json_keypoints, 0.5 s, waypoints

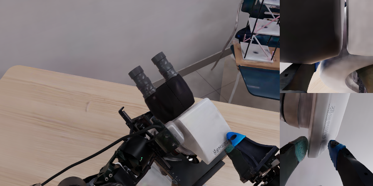R 340 -106 291, 53 84 13, -23 -1 97, 27. L 393 29 258, 95 -29 -13, -31 -71 -63, 30. Camera -4 -9 798, 63 15 -76, 23 -97 0
{"right": {"points": [276.5, -205.9, 275.0, 345.9, -105.4, 268.3, 335.0, -105.8, 314.0]}, "left": {"points": [279.1, 64.4, 273.9, 385.1, 11.5, 242.6, 400.5, 47.2, 274.1]}}

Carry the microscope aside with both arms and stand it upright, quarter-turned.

{"right": {"points": [281.4, -201.5, 279.6, 348.5, -101.6, 285.9, 344.6, -102.2, 305.5]}, "left": {"points": [280.3, 68.0, 272.9, 390.9, 25.9, 251.1, 397.0, 40.1, 263.7]}}
